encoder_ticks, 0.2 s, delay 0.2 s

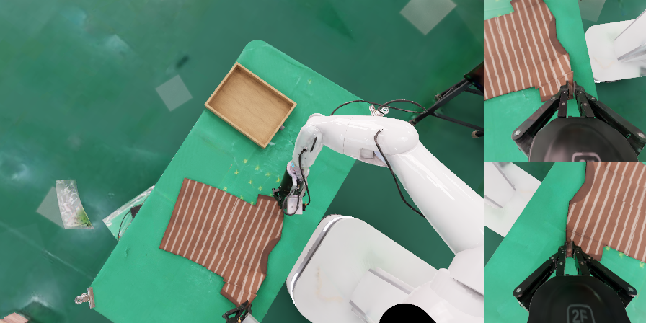R joints 86 -63 -75 41 -78 -71 -32, 297 -110 26, -20 47 -86, 84 53 9, 11. L joints -94 25 103 -73 52 52 25, 222 247 77, -7 -50 -86, -99 15 -1, 12. Camera 443 -52 1244, 6 -9 -99, -83 -55 0
3029,1329,1194,2516,1162,1245,1680,11,982,2331,3225,1216,2644,2640,2332,12

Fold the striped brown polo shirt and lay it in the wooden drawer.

3029,1329,1194,2516,1161,1245,1681,0,900,2318,3241,1125,2690,2664,2215,0
